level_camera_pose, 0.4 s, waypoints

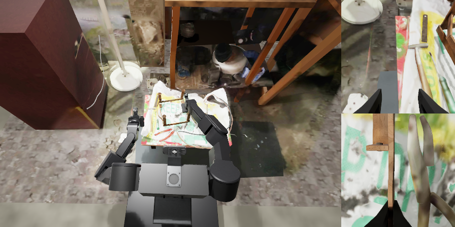R 129 1216 745, -10 96 27, 98 5 20, 3. L -218 1101 615, 4 61 79, 100 -2 -4, 39. Camera 1262, 0 86 51, 100 0 0
R532804436490596527598505520003 L445775404504561579600498496039

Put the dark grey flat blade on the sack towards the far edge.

R532804436490596527598505520000 L443776403503562579600499497040
